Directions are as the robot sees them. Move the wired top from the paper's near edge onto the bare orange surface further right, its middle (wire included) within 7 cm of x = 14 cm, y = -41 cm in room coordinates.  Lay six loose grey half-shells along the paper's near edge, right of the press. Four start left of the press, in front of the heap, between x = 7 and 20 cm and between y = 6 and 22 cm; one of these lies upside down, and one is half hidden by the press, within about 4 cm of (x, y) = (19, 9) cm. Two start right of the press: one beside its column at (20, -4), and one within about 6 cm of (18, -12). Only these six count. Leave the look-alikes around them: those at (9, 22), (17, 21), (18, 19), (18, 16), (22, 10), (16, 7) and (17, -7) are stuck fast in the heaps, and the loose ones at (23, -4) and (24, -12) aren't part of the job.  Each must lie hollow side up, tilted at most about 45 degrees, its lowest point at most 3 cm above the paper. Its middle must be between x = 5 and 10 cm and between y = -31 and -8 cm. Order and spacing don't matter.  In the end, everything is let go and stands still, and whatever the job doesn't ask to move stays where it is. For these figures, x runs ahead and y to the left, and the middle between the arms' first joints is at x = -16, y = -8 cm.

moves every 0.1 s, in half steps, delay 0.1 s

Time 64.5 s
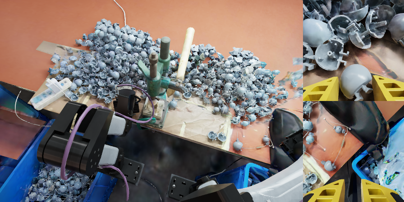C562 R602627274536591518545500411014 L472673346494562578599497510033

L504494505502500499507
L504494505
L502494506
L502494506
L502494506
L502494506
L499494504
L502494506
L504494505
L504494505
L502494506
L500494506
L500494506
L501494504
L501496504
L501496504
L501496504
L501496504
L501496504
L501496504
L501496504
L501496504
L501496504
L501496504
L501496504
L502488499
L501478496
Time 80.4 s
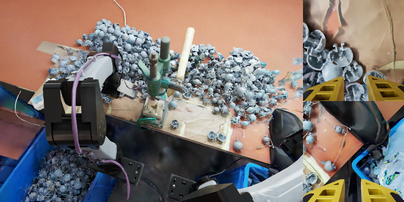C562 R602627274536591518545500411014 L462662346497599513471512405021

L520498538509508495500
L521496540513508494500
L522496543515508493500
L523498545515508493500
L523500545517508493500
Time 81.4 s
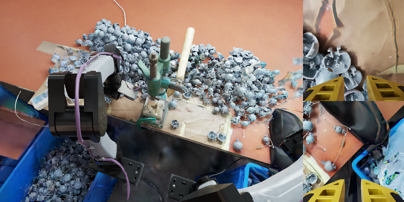C562 R602627274536591518545500411014 L462665346496599510471509405021

L524490536515508493500
L524490536515508493500
L522490537515508493500
L522490537515508493500
L522490537515508493500
L522490537515508493500
L524490536514508491500
L524490536514508491500
L521490533515506493500
L518490532515506493500
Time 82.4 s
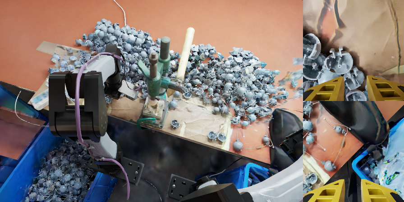C562 R602627274536591518545500411014 L463665347495599511470509405021

L518490532513506494500
L517490528512504492500
L517490528512504492500
L517490526510504493500
L517490528512504492500
L517490528512504492500
L517490528512504492500
L517490526510504493500
L517490526510504493500
L516490524510504493500
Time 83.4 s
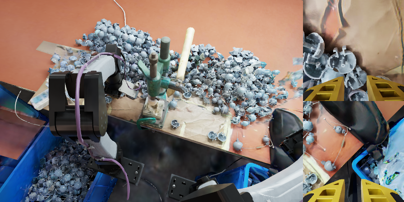C562 R602627274536591518545500411014 L463665348495599513470511405021

L516490524510504493500
L517492522510504493500
L517492522508504493500
L517492520508504493500
L517492520508504493500
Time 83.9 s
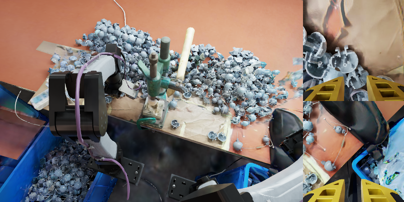C562 R602627274536591518545500411014 L463665349495599514469512405021

L516492518508504493500
L514492519508504493500
L516492518508504493500
L516492518508504493500
L516492518508504493500
L516492518506504494500
L516492518506504494500
L514492517506504494500
L512492517506504494500
L512492517506502494500
L511492515506502494500
L511492515506502494500
L511492515506502494500
L511492515506502494500
L511492515506502494500
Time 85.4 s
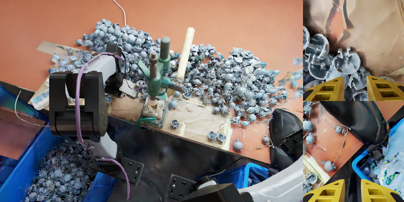C562 R602627274536591518545500411014 L464665349496599515469513406021

L509492514505502494500
L506494511
L502494508
L501498504
hold
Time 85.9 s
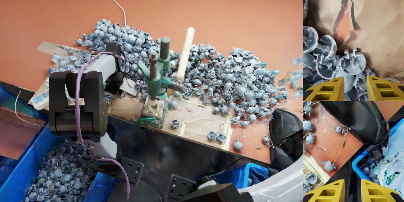C562 R602627274536591518545500411014 L465664350499599516468515406021

hold
L501506504
L501512504
L501520504
L501526502
L502524499
L502526493
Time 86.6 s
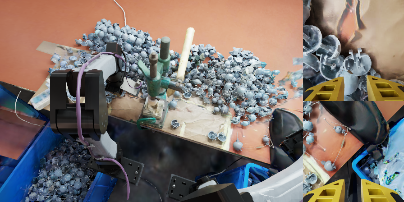C562 R602627274536591518545500411014 L465665353499598518468517407021

L501528491
L502530487
L502534487
L502536487
L502532485
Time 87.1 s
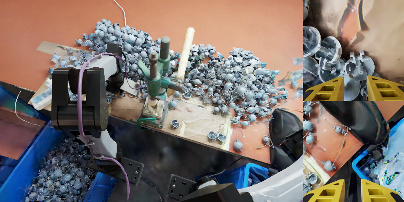C562 R602627274536591518545500411014 L465668353499598518468517407021

L502524485
L502518485
L502516485
L501518483
L501518483
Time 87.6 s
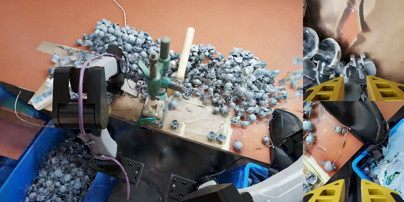C562 R602627274536591518545500411014 L465669353499598519468517407021

L502516485
L502512487
L502512487
L500512487
L500512487
L500512487
L500512487
L500512487
L501510489
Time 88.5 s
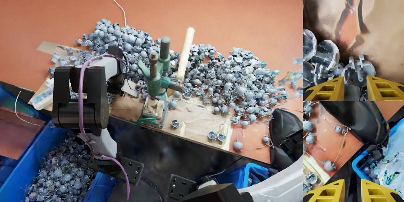C562 R602627274536591518545500411013 L465670353499598518468517407021

L500506492
L501502496
hold
hold
L499500498500500500495
L499500498500500500495
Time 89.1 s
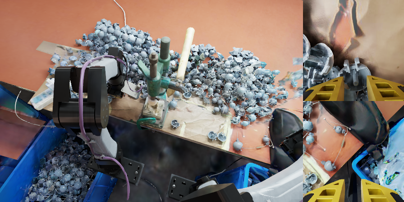C562 R602627274536591518545500411013 L465671352499599517468515406019

L500500500500500500494
L500500500500500500494
L500498500500500500495
L501498502502500499495
L500500500500500500495
